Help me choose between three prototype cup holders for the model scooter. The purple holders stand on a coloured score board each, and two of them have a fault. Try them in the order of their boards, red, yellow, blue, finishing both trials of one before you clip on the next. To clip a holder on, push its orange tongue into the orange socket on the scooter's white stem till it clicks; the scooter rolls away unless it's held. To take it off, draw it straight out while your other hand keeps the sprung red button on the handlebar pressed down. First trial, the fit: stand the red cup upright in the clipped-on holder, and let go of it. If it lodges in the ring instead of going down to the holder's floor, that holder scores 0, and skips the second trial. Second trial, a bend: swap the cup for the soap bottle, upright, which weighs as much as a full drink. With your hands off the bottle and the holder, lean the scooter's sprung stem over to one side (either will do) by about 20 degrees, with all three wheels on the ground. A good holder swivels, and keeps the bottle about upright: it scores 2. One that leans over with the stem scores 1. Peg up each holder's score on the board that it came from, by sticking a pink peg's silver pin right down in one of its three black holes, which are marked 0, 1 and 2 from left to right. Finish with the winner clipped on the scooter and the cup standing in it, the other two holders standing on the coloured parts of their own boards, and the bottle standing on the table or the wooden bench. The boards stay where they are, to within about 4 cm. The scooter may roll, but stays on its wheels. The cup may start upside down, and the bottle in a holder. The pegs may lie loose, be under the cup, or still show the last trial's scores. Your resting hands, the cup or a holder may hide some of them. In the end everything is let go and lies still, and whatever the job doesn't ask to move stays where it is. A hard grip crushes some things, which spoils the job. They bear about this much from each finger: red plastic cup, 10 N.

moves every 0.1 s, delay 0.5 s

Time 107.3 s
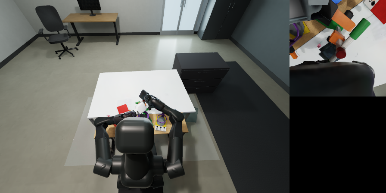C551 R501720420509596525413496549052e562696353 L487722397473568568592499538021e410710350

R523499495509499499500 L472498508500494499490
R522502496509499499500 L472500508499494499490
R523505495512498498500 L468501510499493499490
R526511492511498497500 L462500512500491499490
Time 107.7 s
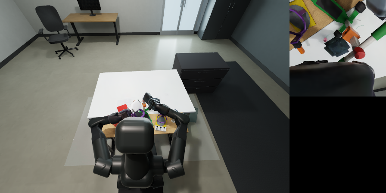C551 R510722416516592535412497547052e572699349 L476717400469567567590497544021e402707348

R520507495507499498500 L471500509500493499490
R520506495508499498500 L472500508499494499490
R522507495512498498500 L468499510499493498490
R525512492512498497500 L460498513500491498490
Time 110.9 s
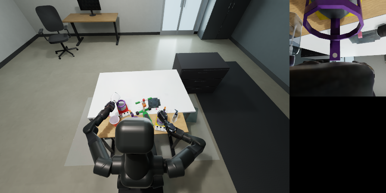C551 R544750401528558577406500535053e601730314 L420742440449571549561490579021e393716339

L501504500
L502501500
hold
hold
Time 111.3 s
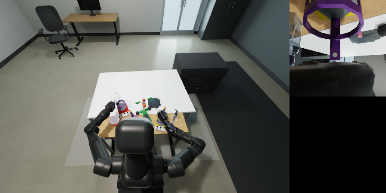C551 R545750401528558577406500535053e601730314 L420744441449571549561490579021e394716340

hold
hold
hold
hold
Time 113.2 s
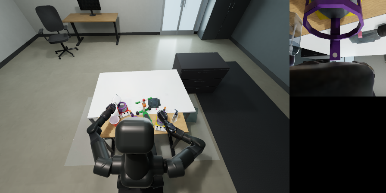C551 R545750401528558577406500535053e601731314 L421755442451572549563490577021e398721340

L499502499
hold
hold
hold
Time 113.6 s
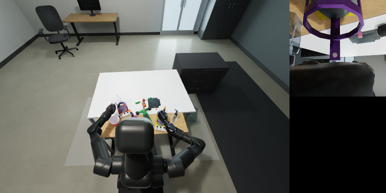C551 R545750401528558577406500535053e601731314 L420755442451572549562489578050e398722340

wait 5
R504505509 L507487497
R507509518 L513475493
R511513522 L518472490500500493495
R511513521 L518473490500500487495
R506507513500501501460 L516482490500500483500
R502502506500501501460 L515490490499500481500
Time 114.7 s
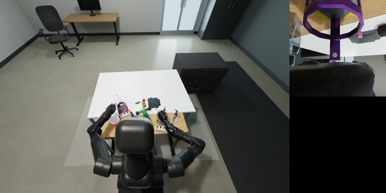C551 R544751401527558577406500533053e600731314 L422755441451572549562490577052e397721340

R500498502500500501469 L514496489498499480500
R499497502500500501485 L514496490498499480500
R500497502500500500485e498506498 L516495490498500479500
R500497502501500500485e498506497 L516495490499500479500
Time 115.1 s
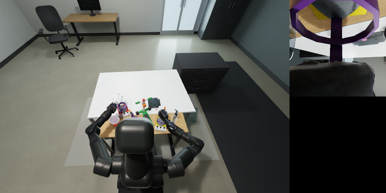C551 R549757408529558576406501535036e599732315 L430744438463578550561480576052e395721339

L517495490499501480500
L519496490498501479500
L518496490498501479500
L518496490499500479500
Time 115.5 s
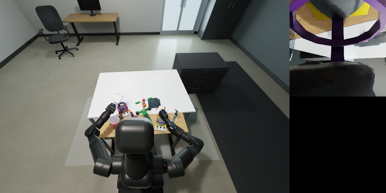C551 R548757408528559576406501534020e599733315 L435742433486587547553467578052e394724336

L518496490499500479500
L519497489498501479500
R501491500 L520496489498501479500
R502484500 L519496490499500479500
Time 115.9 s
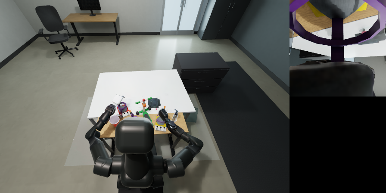C551 R548756409528558577406499534020e598733315 L442739429515588545541453578052e395731332

R502479500 L519496490499501479500
R504478501 L519496489498501479500
R503483502 L519496490498501479500e522525491
R502491502 L520495490498501479500e526526491
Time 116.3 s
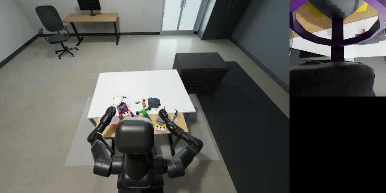C551 R548756409528558576406500534020e598733315 L448736426536583543528446579052e398737330

R502497501 L521496489498501478500
R502498500 L522496489498501478500
R502498500 L520496490498501478500
R502498500 L520495490499501478500
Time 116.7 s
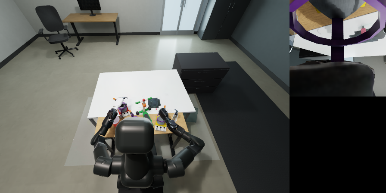C551 R548750408527558577406500533020e600731315 L455733422561568542511441580052e405746326

R502498501 L518495490499501480500
R501499500 L517497491499501483500
L514497493499501486500
L509498496499501492500
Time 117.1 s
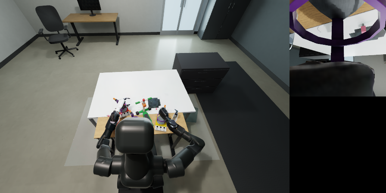C551 R548750408527558577406500534020e600730315 L462731418576551539497442582052e413753323

L507498496499501494500
L506497496500500493500e516507496
L508498496500500491500e519508495
L510499496499501491500
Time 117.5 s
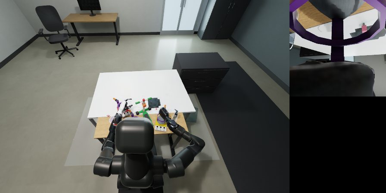C551 R548749408528558576406500534020e600730315 L467730415586533538484446583052e421758319

L509498496499501492500
L506497497500501493500
L504498498500501496500
L502499499
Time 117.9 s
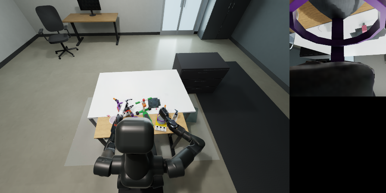C551 R549749408528558576406500534020e600730315 L470729414589524538479449583052e426761317

hold
hold
hold
R492498498500495500490
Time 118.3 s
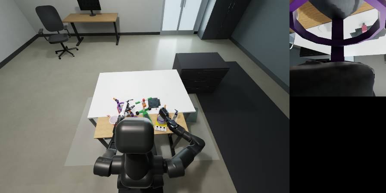C551 R549749408528558576406500534020e600730315 L472728413591519537476451584052e429762316

R484495496500491500490
R474492493500485500490
R468490492500481500490
R466489492500480500490 L507501502
R467488493501480499490 L514502504
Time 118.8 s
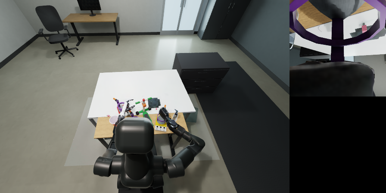C551 R547749408526558577405500531020e600729316 L472728413591518537476451584052e430762316

R466489493501481499490 L518502506
R466491493500481500490 L519501506
R477494497500488500490 L512500504
R475497497501489500490 L511500503500500501500
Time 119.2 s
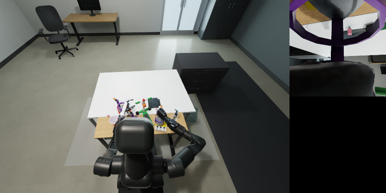C551 R536746405507559580400499510020e601727317 L472728413591518537475451584052e431762316

R470500494500487500490 L511501504
R469501494500487500490 L512501504e513499503
R473500496500490500490 L508501503500500501460e511500502
R478500497500492500490 L503499501500500501460
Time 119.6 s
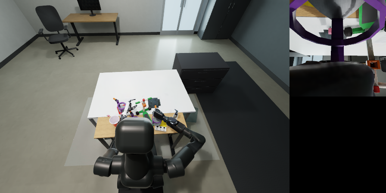C551 R525743402489559580401500487020e599724321 L478729414592517536476452584052e434762318

R480501496500493501490 L501500500500500501474
R484501497500494501490 L500500500500500501486
R486502497500495500490 L500500501500500501486
R488501498500496500490 L500500501500500501486
